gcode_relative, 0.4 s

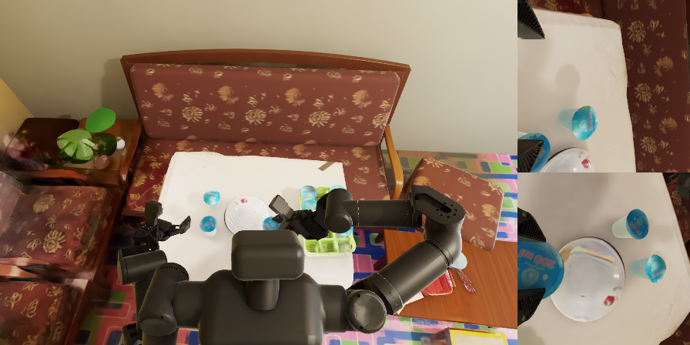R 334 -29 155, 29 50 -82, 87 -49 1, 54. L 375 328 150, 78 -23 -58, -26 -96 3, 108. Camera -140 2 1232, 55 2 -84, 4 -100 0

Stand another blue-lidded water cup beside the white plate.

T1 G91 G1 X-16.4 Y55.4 Z-5.7 A0.0 B0.0 C1.0 S42.5
